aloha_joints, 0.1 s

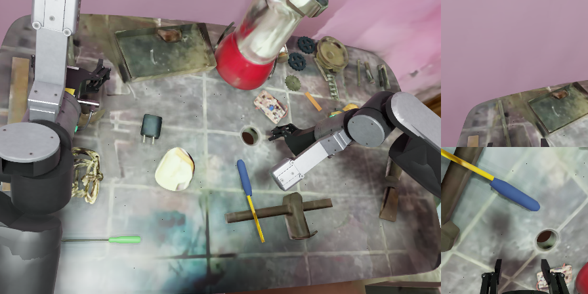R joints 38 57 -57 -113 -30 14 80, 367 -203 72, 16 5 -99, 81 56 16, 56. L joints 7 17 2 -126 -24 60 7, 475 223 184, 83 -12 -55, -14 -99 0, 70. Camera 150 200 703, 31 -36 -88, -12 -93 34
[0.121, 0.294, 0.027, -2.199, -0.412, 1.039, 0.117, 1.00, 0.665, 0.992, -0.994, -1.964, -0.522, 0.237, 1.388, 0.80]

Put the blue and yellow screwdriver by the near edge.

[0.121, 0.294, 0.027, -2.199, -0.412, 1.039, 0.117, 1.00, 0.990, 0.962, -1.337, -1.896, -0.415, 0.055, 1.390, 0.72]
